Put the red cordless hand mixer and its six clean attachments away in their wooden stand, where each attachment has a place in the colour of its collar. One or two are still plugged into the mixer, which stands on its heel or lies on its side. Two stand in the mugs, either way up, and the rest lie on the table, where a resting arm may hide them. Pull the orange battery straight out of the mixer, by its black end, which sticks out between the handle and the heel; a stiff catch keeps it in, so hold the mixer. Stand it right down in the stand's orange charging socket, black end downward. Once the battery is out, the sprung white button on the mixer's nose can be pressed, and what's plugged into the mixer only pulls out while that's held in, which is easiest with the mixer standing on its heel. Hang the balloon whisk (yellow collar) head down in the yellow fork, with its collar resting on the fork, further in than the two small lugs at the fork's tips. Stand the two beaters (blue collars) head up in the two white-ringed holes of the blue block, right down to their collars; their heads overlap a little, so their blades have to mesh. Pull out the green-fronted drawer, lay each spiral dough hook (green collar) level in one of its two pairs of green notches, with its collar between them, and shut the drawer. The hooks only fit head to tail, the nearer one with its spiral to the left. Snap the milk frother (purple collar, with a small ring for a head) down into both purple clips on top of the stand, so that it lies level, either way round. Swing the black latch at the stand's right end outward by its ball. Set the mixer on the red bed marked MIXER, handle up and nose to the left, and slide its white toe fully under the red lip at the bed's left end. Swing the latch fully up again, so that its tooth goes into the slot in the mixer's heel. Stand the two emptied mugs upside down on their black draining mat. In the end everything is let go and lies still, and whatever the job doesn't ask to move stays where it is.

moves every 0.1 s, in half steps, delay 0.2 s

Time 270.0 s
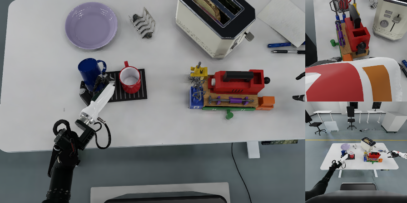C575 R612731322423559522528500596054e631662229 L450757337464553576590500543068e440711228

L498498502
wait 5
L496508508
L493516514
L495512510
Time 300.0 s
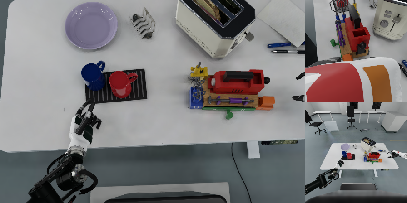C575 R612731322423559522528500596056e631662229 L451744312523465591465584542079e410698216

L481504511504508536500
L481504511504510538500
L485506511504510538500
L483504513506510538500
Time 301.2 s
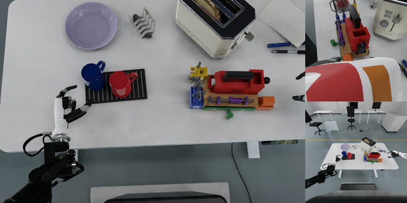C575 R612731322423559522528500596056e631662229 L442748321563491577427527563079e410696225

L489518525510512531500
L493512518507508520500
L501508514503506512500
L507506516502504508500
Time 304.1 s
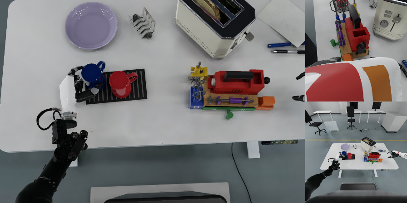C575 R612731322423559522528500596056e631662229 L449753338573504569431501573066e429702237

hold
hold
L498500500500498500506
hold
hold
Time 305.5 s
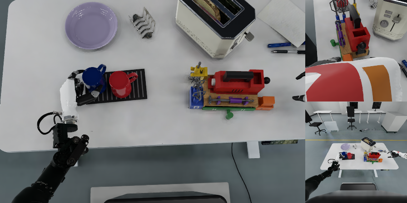C575 R612731322423559522528500596056e631662229 L450753335573504569431501573066e426703234

hold
hold
hold
L500500500500500500522
L500500500500500500522
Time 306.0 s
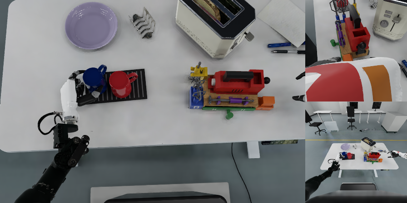C575 R612731322423559522528500596056e631662229 L450753335573504569431501573066e427704233

L500500500500500500511
L500500500500500500505
hold
hold
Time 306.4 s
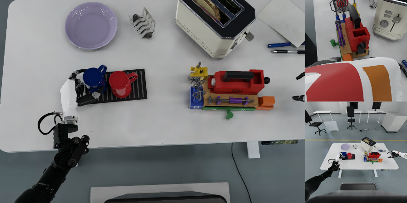C575 R612731322423559522528500596056e631662229 L450753335572504569431501572078e426704233

L483496483
L466492466
L454488456
L458480452
L461468448e451490433
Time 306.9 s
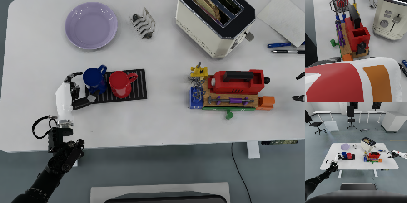C575 R612731322423559522528500596056e631662229 L444751329572504569431501572079e420702227

L463460444e454486426
L459456444
L463456444
L480474467
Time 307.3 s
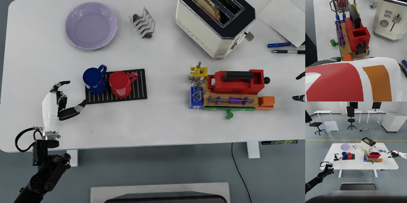C575 R612731322423559522528500596056e631662229 L437744320572504569431501572079e411700216

L495496488e499502482
Le507510490
hold
hold
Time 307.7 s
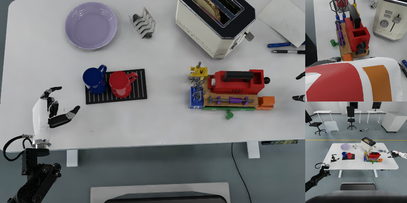C575 R612731322423559522528500596056e631662229 L433740314572504569431501572079e406696210

hold
hold
hold
hold
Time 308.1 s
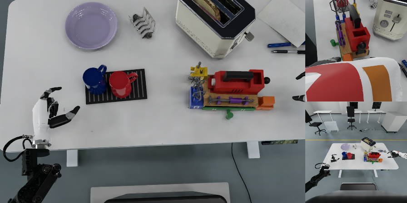C575 R612731322423559522528500596056e631662229 L433740314572504569431501572079e407696209

hold
hold
hold
hold
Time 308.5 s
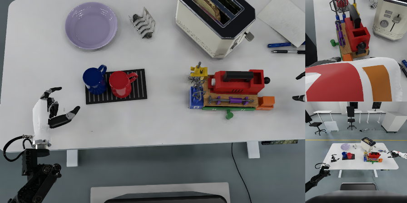C575 R612731322423559522528500596057e631662229 L433740314572504569431501573079e407696209

hold
hold
hold
hold
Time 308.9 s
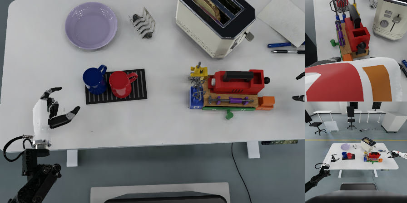C575 R612731322423559522528500596057e631662229 L433740314572504569431501573079e407696209

done
